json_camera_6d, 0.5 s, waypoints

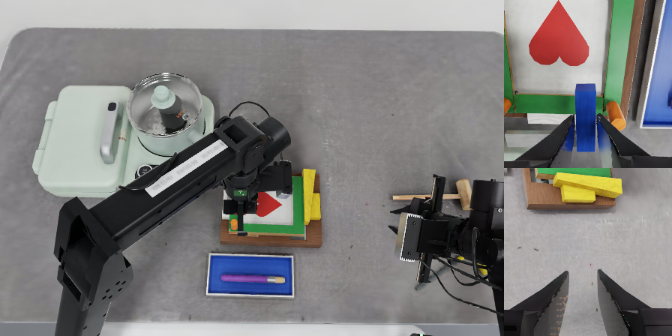R 256 93 713, -39 -5 92, 17 -99 2, 22. L -25 73 796, -3 45 89, 2 89 -45, 15. Camera 849, 3 -44 -90
{"right": {"position": [0.256, 0.093, 0.713], "rotation": [-0.905, -0.161, -0.395, 0.168, -0.986, 0.016], "gripper": 0.022}, "left": {"position": [-0.025, 0.073, 0.796], "rotation": [0.999, 0.001, 0.037, 0.015, 0.892, -0.451], "gripper": 0.015}}

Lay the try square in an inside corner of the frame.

{"right": {"position": [0.256, 0.093, 0.714], "rotation": [-0.905, -0.163, -0.394, 0.170, -0.985, 0.019], "gripper": 0.023}, "left": {"position": [-0.002, 0.084, 0.808], "rotation": [1.000, 0.023, 0.015, -0.014, 0.896, -0.444], "gripper": 0.000}}
